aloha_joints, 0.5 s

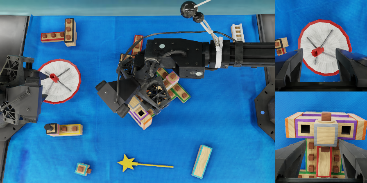R joints -6 18 -7 13 71 -51, 4 10 158, -18 17 -97, 74 67 -2, 43. L joints -20 -41 48 29 69 -15, 20 246 207, 34 -40 -85, -90 12 -42, 43. Camera -174 -5 791, 30 2 -95, 2 -100 -2
[-0.349, -0.723, 0.832, 0.505, 1.210, -0.263, 0.62, -0.102, 0.310, -0.125, 0.229, 1.236, -0.891, 0.61]

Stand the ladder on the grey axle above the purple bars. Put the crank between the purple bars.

[-0.297, -0.463, 0.751, 0.279, 1.141, -0.271, 0.79, -0.182, 0.262, -0.128, 0.208, 1.273, -1.003, 0.61]
